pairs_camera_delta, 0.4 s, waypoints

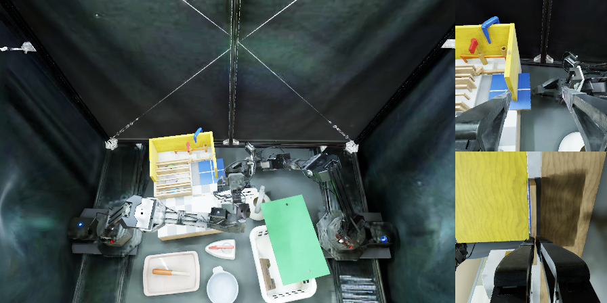R 3 86 1251, -99 13 -6, 0 44 90, 0. L 13 96 1049, -13 -62 77, 99 -12 6, 59. Camera 1244, 0 -44 -90

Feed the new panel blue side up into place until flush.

R: position x=-15 y=+0 z=-1 rotation rx=+0.2 ry=-0.1 rz=+0.2 | L: grip=+1
